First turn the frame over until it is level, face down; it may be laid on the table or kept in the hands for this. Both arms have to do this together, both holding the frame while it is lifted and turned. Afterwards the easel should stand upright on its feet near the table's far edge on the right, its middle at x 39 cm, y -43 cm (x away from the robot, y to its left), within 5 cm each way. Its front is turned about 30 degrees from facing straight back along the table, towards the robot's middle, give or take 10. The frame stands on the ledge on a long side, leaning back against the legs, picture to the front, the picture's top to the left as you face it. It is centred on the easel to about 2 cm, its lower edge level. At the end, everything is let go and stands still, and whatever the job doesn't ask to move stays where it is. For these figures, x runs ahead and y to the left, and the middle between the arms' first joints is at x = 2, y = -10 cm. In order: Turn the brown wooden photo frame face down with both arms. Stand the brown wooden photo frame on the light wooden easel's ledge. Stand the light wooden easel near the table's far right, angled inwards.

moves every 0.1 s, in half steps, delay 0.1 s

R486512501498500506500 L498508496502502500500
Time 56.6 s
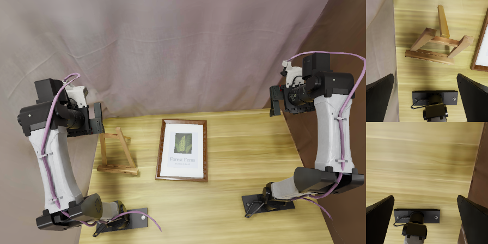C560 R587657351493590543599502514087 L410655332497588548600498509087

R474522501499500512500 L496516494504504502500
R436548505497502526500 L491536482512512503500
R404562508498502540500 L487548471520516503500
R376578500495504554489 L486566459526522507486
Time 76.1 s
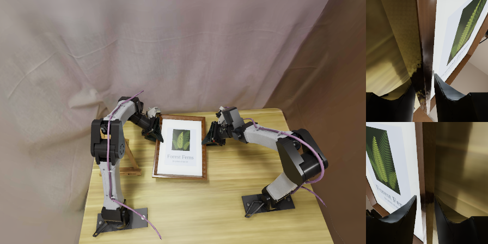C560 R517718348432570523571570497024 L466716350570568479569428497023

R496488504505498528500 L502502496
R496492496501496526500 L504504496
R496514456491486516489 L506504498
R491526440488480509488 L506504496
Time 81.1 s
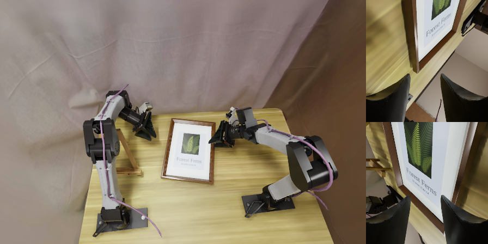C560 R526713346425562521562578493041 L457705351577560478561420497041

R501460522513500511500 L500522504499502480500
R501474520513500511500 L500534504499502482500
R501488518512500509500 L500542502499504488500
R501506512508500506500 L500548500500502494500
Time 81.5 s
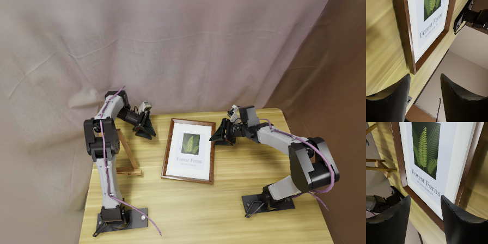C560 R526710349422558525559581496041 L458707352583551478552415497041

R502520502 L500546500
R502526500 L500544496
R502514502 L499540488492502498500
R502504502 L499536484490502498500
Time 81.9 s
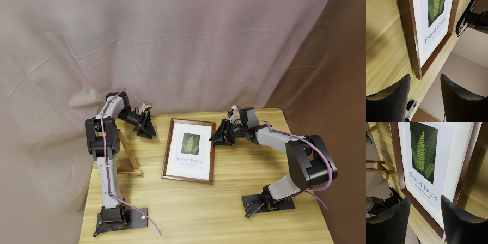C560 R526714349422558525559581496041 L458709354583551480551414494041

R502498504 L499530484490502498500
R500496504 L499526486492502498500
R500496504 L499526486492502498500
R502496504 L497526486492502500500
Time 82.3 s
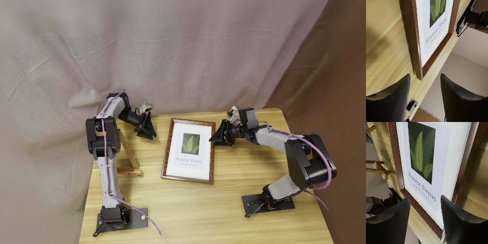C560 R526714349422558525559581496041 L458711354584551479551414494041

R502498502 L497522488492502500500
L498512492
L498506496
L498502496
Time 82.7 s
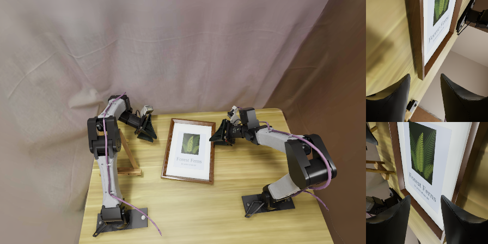C560 R526714349422557525558581497041 L458713352584549477550414497041

hold
hold
hold
hold
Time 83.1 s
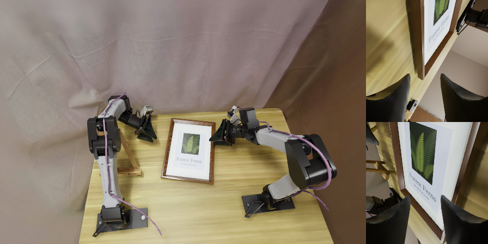C560 R526714349421557525558582497041 L458714352584549477550414497041

R508484498 L508486502
R518470495500504500500 L516470503502504500500
R543468486502512502500 L547470510502508500500
R565468483508516502500 L575476523508514500500
R553496482504512502500 L573500519506512500500
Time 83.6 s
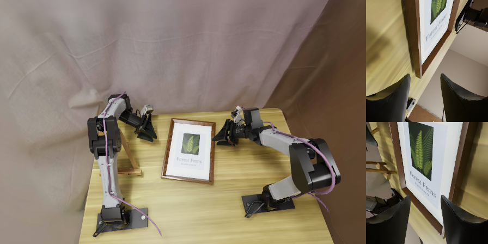C560 R531712348423557529558582493041 L459711352583550475550414496041

R527520487 L554522509500506500500
R506520490 L528518507
R502510494 L514506505494496498500
L512498501494496498500
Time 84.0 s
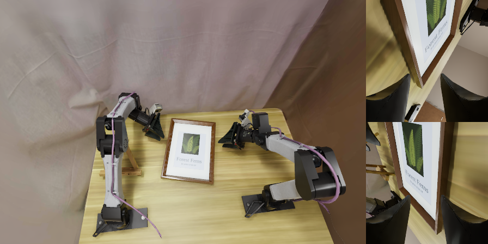C560 R537713346424556532557582492041 L467714354581551472551414490041

L512498501
L512496501
L512496501
L510498502
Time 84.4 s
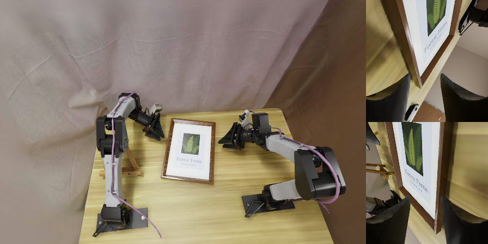C560 R537713346423556532557582493041 L467714354581551472551414492041

L508498502
L506500500
L504500500
hold
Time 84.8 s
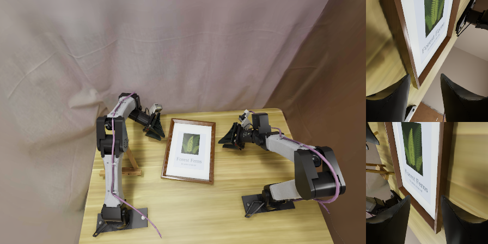C560 R537714346423556532557582493041 L467713354582550473550414494041

hold
hold
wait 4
R496510502 L502510496
R494520502 L504520494
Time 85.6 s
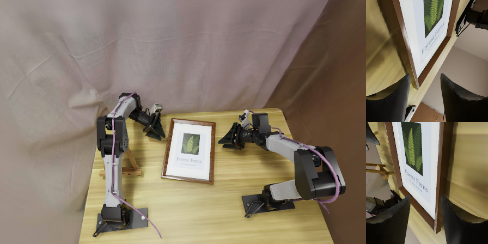C560 R537714346423556532557582493041 L468714354582550473550414493041

R490536498 L505532486
R488548495 L507536484
R488550493494500498500 L507536482
R486550491492500498500 L507532484498498500500
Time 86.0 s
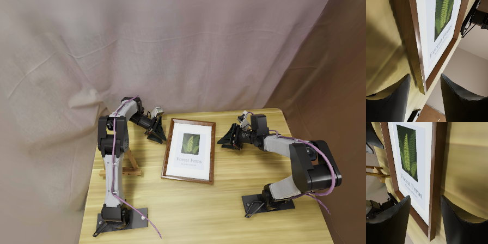C560 R536719347423554533556583495041 L469720352582550473550414492041

R486542493 L507524488
R488536493 L508518492
R490526494 L506510498
R490520496 L504512496
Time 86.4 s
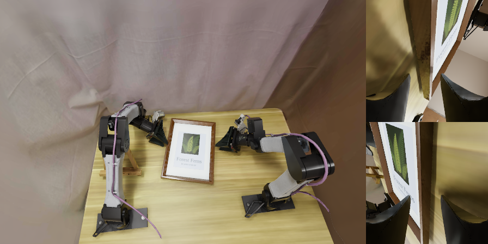C560 R534725347422554532556583494041 L470724351583549474549413494041

R488514497 L506512496
R488514495496502494500 L508512494
R484514495496502494500 L512512491500504506500
R482514499496504494500 L514512491500504506500
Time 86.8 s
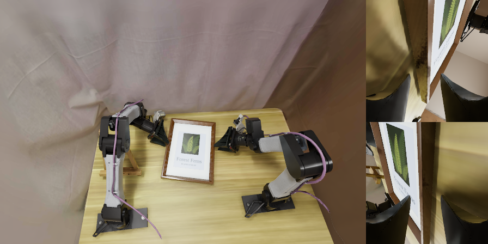C560 R533725347422554532555583495041 L472724351584547474548412496041

R478514499496504494500 L516512489502504508500
R478514501496504494500 L516512489502504510500
R478514503496506494500 L514512489502506510500
R482514505496506494500 L510512490505506512500
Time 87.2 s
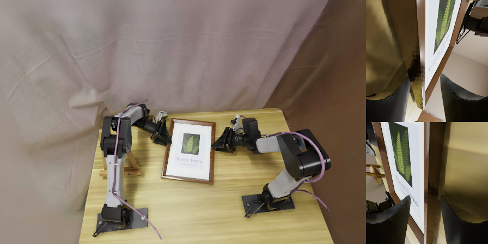C560 R529725346421553530554584496041 L476724351586544475545411498041

R486514505496506492500 L506512490505506512500
R488514505498504492500 L506512490507508512500
R490514504498504492500 L504514490507508512500
R492514504500504492500 L504514490507510512500
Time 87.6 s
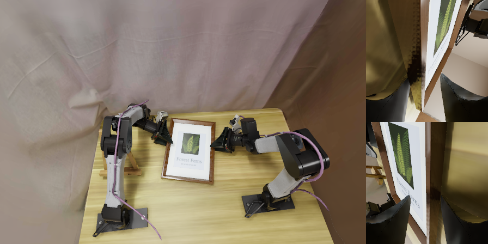C560 R528725346421553531554584494041 L476724351586545476546411499041

R490512504500504498500 L502516490507510520500
R490512504500502506500 L502518490509510528500
R488514501498502506500 L500520490510510534493
R488516493494504504500 L496522490508510538493
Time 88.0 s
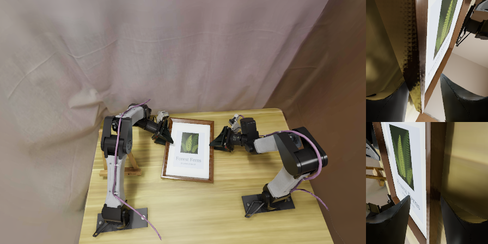C560 R527725348420550533552586497041 L477725351584548476549413498039

R492518490492504500500 L492522490506508536491
R493520488492502498500 L490520490506506536495
R495522488491502488489 L490518490507506532493
R495526488491502480489 L490516490505506530500
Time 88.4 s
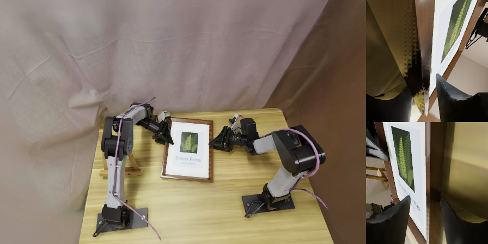C560 R526725349419548534549587496039 L477726351579557475558418496028

R496524490493502470489 L490514490505506526472
R494514498498500462500 L490512492505506524475
R494512500500498462471 L490510492505506522477
R496510502505498468474 L490508492505506522477
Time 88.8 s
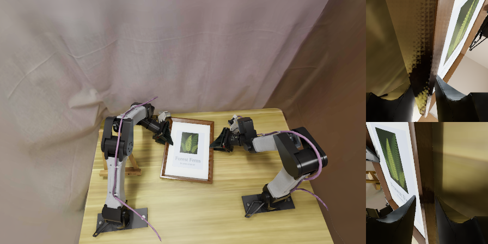C560 R527727347426561530561579490025 L477727351576560475560420495024

R496502502505498476476 L490502492505506522477
R496494502505500480476 L490496492505506522490
R496480502503500486477 L490482494505506522490
R496468504504502490490 L490470496507506522490
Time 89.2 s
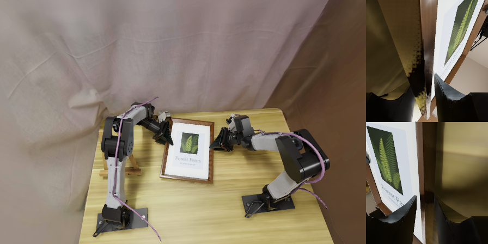C560 R527727346432567529568573491024 L477727350576560475561421495024

R492452510506502494490 L486456501507504522490
R491438518508504498490 L484444509511504520490
R489434527510504500490 L481442515515502519490
R487430533514504501490 L481444519517502517490
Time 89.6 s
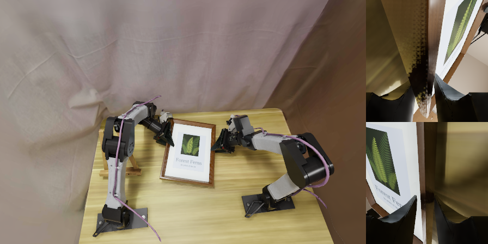C560 R528725343434571524571569488024 L478722348574560471562422497023

R485440533516504503490 L479456519517500517490
R487450531516504503490 L481468517517500515490
R487456529514504503490 L481476515515500515490
R487458529514504503490 L481478515513500515490
